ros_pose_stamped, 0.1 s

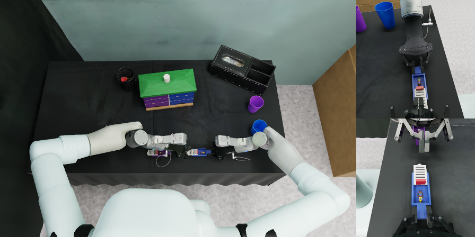R 343 -183 15, -1 77 -64, 100 1 0, 16. L 346 -83 68, 1 -80 -60, -100 2 -4, 0. Camera 46 -43 1177, 37 0 -93, 0 -100 -1
right_pose: {position: {x: 0.3429, y: -0.1828, z: 0.0152}, orientation: {x: -0.638, y: -0.645, z: -0.296, w: 0.300}}
right_gripper: {position: 0.0158}
left_pose: {position: {x: 0.3459, y: -0.0828, z: 0.0676}, orientation: {x: 0.618, y: -0.647, z: 0.326, w: 0.307}}
left_gripper: {position: 0.0000}

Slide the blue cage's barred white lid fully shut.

right_pose: {position: {x: 0.3428, y: -0.1825, z: 0.0153}, orientation: {x: -0.637, y: -0.645, z: -0.297, w: 0.301}}
right_gripper: {position: 0.0000}
left_pose: {position: {x: 0.3415, y: -0.0964, z: 0.0608}, orientation: {x: 0.632, y: -0.622, z: 0.328, w: 0.327}}
